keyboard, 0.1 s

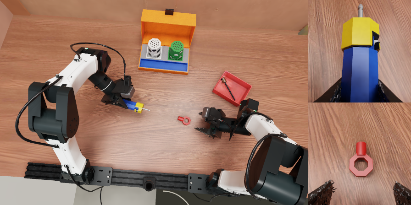R 194 762 172, -76 59 25, 32 0 95, 64. L -104 721 236, 60 69 -41, -31 -26 -91, 32. Camera 814, 1 95 32, 100 -1 0

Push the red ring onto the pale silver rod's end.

R> a5 f6 w1 L> d1 e1 x32
